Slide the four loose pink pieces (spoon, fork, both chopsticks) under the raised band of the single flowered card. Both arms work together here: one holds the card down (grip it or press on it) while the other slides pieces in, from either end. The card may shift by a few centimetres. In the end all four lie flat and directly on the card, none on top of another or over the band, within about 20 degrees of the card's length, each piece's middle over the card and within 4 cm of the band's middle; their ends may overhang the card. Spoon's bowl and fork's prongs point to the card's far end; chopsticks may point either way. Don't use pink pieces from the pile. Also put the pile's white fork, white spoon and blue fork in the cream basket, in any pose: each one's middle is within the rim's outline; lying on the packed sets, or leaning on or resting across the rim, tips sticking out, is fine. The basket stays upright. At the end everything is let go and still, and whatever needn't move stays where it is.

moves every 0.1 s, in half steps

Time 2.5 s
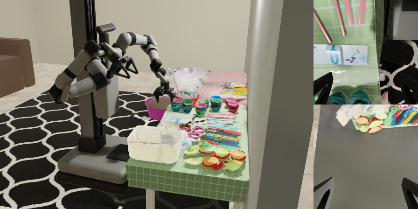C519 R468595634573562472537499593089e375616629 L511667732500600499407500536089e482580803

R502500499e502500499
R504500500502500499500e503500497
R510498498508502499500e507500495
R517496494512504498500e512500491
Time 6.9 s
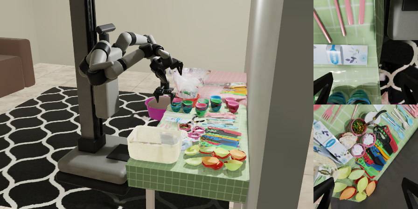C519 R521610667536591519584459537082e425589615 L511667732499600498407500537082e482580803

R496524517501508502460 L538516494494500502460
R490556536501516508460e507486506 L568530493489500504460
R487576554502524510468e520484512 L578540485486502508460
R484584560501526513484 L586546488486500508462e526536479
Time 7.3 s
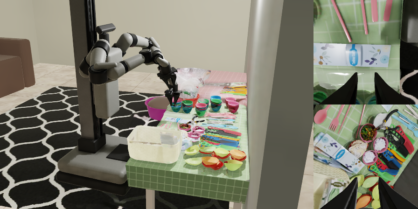C519 R518625674530594515592468523024e428589617 L527673730498600490407502537012e485585802

R492576561499528509500 L580546484485502510479
R489584566500528511500e559512531 L585542480484502508500
R486588568502526512500e564512537 L585540480485502510500
R493582560502528510500 L578546480485502510500
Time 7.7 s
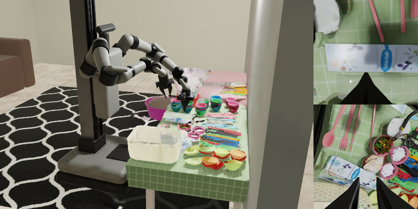C519 R514644686523597509597477503022e439593624 L545681727493598479407501537000e491594795

R494582562502530510500 L578546480485502510500
R488590569501528513500 L570542481486502508500
R490590568502528512500 L562538482488502507500
R488592569503528514500 L539528485491502505500
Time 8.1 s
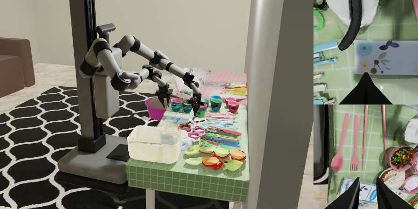C519 R512663697515599504597486481022e452604635 L561688725489595471407501538000e496605787

R486594570503528514500 L523520487493502505500
R484592570503528514500 L507510491
R484590569505528513500 L501504497
R484576560505524513500 L496502501
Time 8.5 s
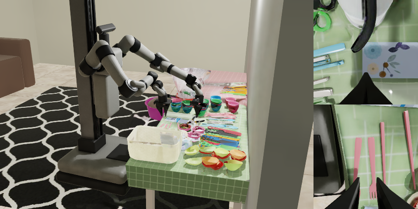C519 R508681709506600503593496463022e459616649 L563689723487594468408501539000e497607783

R490564551502524510500e525526559 L496502501
R494544541503516507500
R493526531504506505500 L496504501
R498510511 L498504501
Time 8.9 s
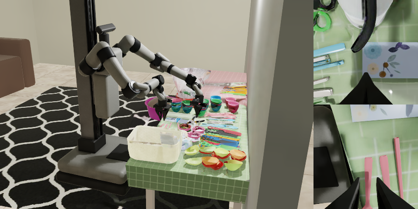C519 R507690715501600504589501455022e462620656 L563689723487594468408501539000e497607783

hold
L496502501
L496502501
L496502501
L498502501
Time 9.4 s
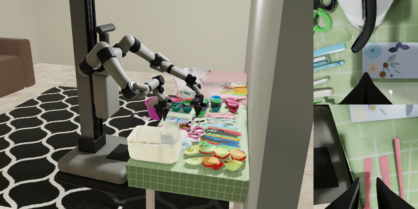C519 R507690715501600504589500454022e462621656 L563689723487594468408501539000e497608783

L498504501
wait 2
R501518502 L498516501
R501532504 L498528501
R500534504 L496532501
R498522507e507492506 L500522500
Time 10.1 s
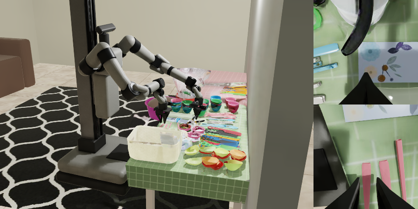C519 R507695715501600503588500453022e461622657 L562694724486594469408499539000e497610782

R500516506e508488505 L502516499
R499514503 L504514499
R501514502 L502514499
R497512503 L504512499
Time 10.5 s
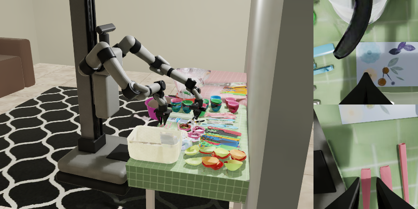C519 R508698715502600503588500453022e462621658 L562697724485594469408498539000e497611781

R498510505 L504508499
R498508505 L502510499
R498512505e508486505 L498512501
R498514505e508484505 L496516501
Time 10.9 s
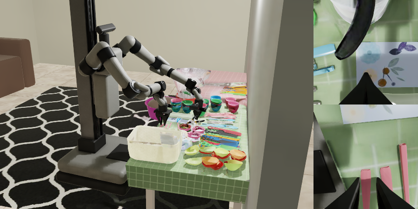C519 R508698715502600502588500453022e463620658 L562697724486594469408499539000e497612781

R500514504 L496518501
R498514505 L499514503
R498514505 L497514503
R498514505 L497514503
R498514505 L497514503
R498514505 L497514503
R498514505 L497514503
R498514505 L497514503
R498514505 L497514503
R498514505 L497514503
R498514507 L497514503
R498514507 L497514503
R498514505 L497514503
R498514505 L497514503
R498508505 L497514503
R498502505 L495514504
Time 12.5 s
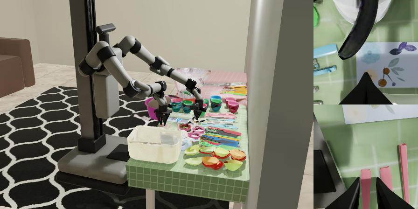C519 R508698715501600502588500453021e464619658 L562697724486594468408500539000e497612780

R498502507502498499495 L495514504
R498502507503498501495e505490502 L497514503
R495502504501498502492 L495514504
R494504500501498502493 L495514504
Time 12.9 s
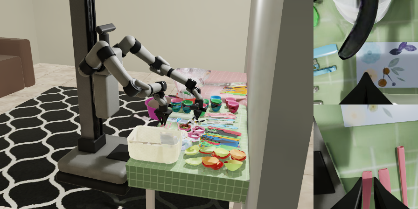C519 R509698715502600503589499454013e464618658 L562697724486594468408500539000e497612780

R494504500501498502494 L495514504
R493504503501500502495 L495514504
R495502504501500502495 L497514503
R494502502501500502495 L495514504
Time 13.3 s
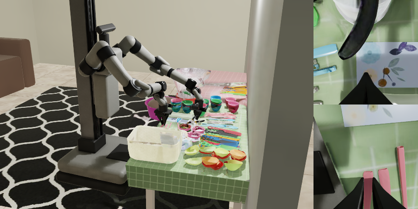C519 R509698715503600503589499454011e464617658 L562697724486594468408500539000e497612780

R494492502501500502506 L495514504
R494482502 L495514504
R490472508501492502500 L495514504
R489464517501486502500 L495514504
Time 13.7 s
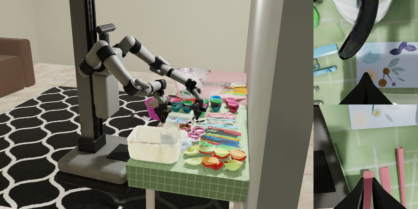C519 R508694717503600504590499457011e465614658 L562697724486594468408500539000e497612780

R482476526499464503500e527422509 L495514504
R476490537501444502500e531402520 L495514504
R478488547502436499500 L495514504
R489486543500438496500 L495514504
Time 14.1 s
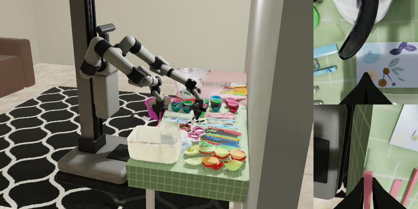C519 R503693723500600504600501492011e469600661 L562697724486594468408500539000e497612780

R481494546499438498500 L495514504
R475498546498436501500 L495514504
R476494548500436500500 L495514504
R475496546500438500500 L495514504
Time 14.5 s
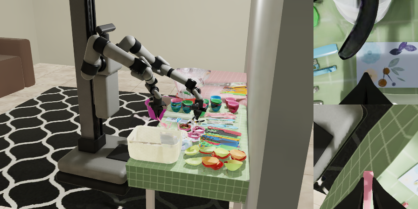C519 R498692734498600505593500537011e472591668 L562697724486594468408500539000e497612780

R474498544498438501500 L495514504
R474500544498436501500 L495514504
R476498544498436501500e503488531 L495514504
R475500542498438501500e503494529 L495514504
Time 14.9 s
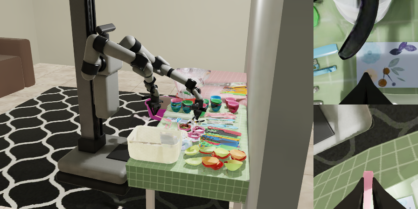C519 R494692743496600504567500574011e473587675 L562697724486594468408500539000e497612780

R476504537498440501500 L495514504
R476508533498438501500 L495514504
R493512520498460501500 L495514504
R505518507499484503500 L495514504
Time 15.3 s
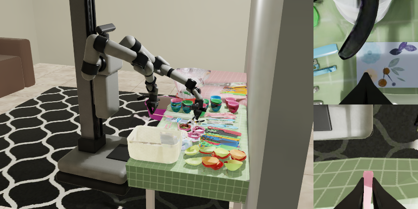C519 R491693750495600503539499592011e473587681 L562697724486594468408500539000e497612780

R507518495 L495514504
R502516493 L495514504
R502510493 L495514504
R500506494 L495514504
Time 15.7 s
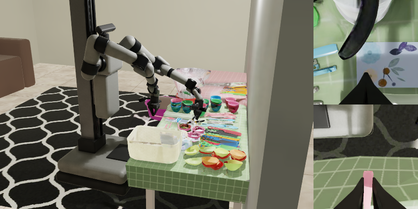C519 R493695749494600503539499592011e473589681 L562697724486594468408500539000e497612780

R497502497 L495514504
R494502496 L495514504
R494502496 L495514504
R496502495 L495514504
R498502494 L495514504
R498502494 L495514504
R497502497 L495514504
L495514504
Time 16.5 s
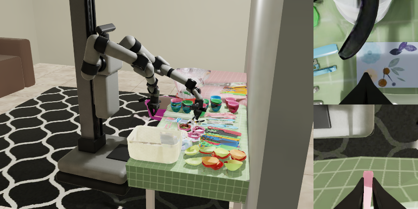C519 R492696749494600503538500592011e473589681 L562697724486594468408500539000e497612780

L495514504
L495514504
L495514504
R508504499502500506509 L495514504
R516508498504500509500 L495514504
R521506494502502506500 L495514504
R516500496 L495514504
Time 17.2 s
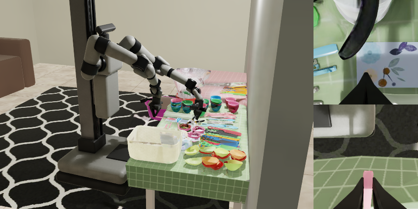C519 R494697748490599503537501593011e473590681 L562697724486594468408500539000e497612780

R523498493 L495514504
R534500489 L495514504
R544500485500502500500 L495514504
R540500487 L495514504
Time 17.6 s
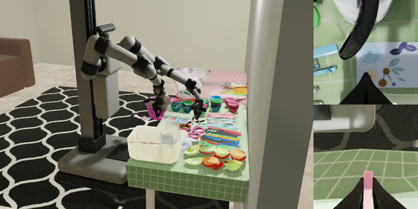C519 R501697746489599503537501593011e473591681 L563697724486594468408500539000e497612780

R544498485 L495514504
R541500484 L495514504
R540498487e500518496 L495514504
R538498487503502501500e500520496 L495514504
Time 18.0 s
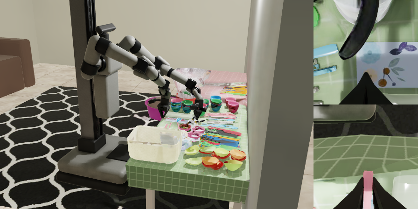C519 R509696743489599504537501593011e473593681 L563697724486594468408500539000e497612780

R531500490 L495514504
R525502488 L495514504
R511502496 L495514504
R504498500 L495514504
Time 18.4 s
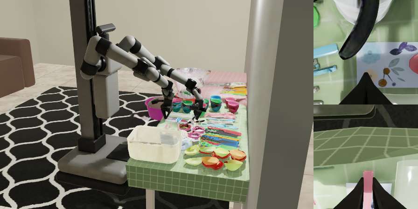C519 R513697740489599504538501592011e474595681 L563697724487594468408500539000e497612780

R501498504 L495514504
R501498504 L495514504
L495512504
L495512504
L495512504
L495514504
L495514504
L495514504
L495514504
L495514504
L495512504
R508502493 L495514504
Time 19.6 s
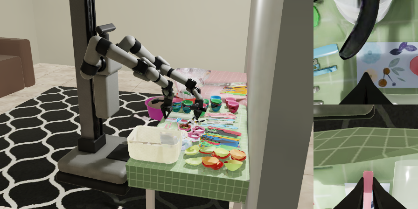C519 R513697741489599505538500592011e474595681 L563697724487594468408500539000e497612780

R517502483499502498500 L495514504
R523504472497504497500 L495514504
R524504467499504496500 L495512504
R528504468 L495514504
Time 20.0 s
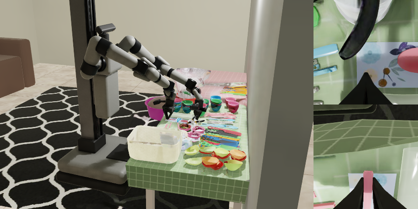C519 R517697737490599503539501592011e474595681 L563697724487594468408500539000e497612780

R529504469499502496500 L495514504
R526502477 L495512504
R512502491 L495512504
R508502493500500500514 L495514504
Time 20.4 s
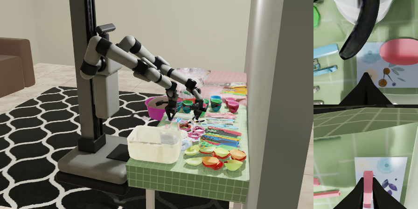C519 R521697733491600503539501592014e474596681 L563697723487594468408500539000e497612780

R506502493499500498512 L495514504
R504502494499502498507 L495512504
R504502499 L493514505
R504502499 L493514505
L493514505
R503490497 L493514505
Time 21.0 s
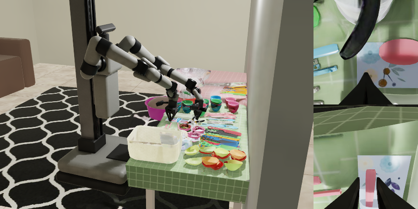C519 R521697733491600502539501592022e474595681 L563697723487594468408500539000e497612780

R504478499 L493514505
R502466495500510500500 L493514505
R501462487499518498500 L493514505
R497476469497542497500e494476451 L493512505
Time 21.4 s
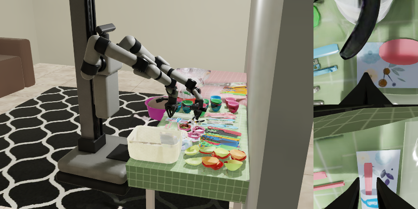C519 R521691733493600504548500588022e473591677 L563697723487594468408500539000e497612780

R493492460495564498500e492486445 L493514505
R488502453496572500500 L493514505
R490502452496572500500 L493514505
R488500458495572498500 L493514505
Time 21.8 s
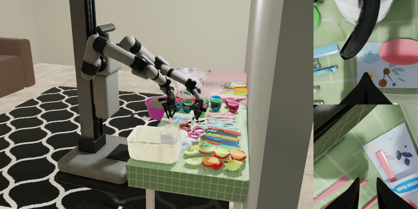C519 R519691725495600503584502553022e472589669 L563697723487594468408500539000e497612780

R489500459495570498500 L493514505
R488500464497570497500 L493514505
R488502464497572499500 L493512505
R482506464496568501500 L493514505
